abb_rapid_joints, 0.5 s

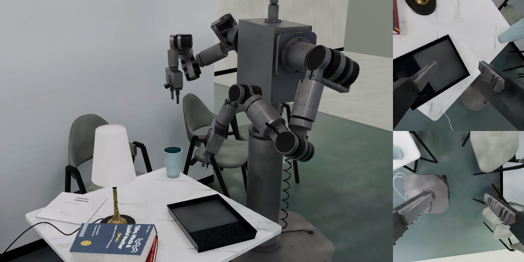R joints 144 -53 42 116 72 -117 -116, 292 -435 270, -3 1 -100, 2 -100 -1, 78. L joints -115 -73 156 -124 -20 94 -52, 383 225 227, 29 -29 -91, -41 -90 15, 62. Camera 941 1681 905, -32 -88 -34, -94 34 0
T_ROB_R: MoveAbsJ [143.8,-52.7,41.6,116.0,72.2,-116.6,-116.3], vmax, fine, tool0;
T_ROB_R: g_MoveTo 77.6;
T_ROB_L: MoveAbsJ [-114.8,-73.4,156.2,-123.5,-19.6,94.4,-52.4], vmax, fine, tool0;
T_ROB_L: g_MoveTo 61.8;

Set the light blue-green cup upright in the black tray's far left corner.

T_ROB_L: MoveAbsJ [-104.5,-86.7,159.9,-111.2,-1.1,77.1,-37.4], vmax, fine, tool0;
T_ROB_L: g_MoveTo 51.8;
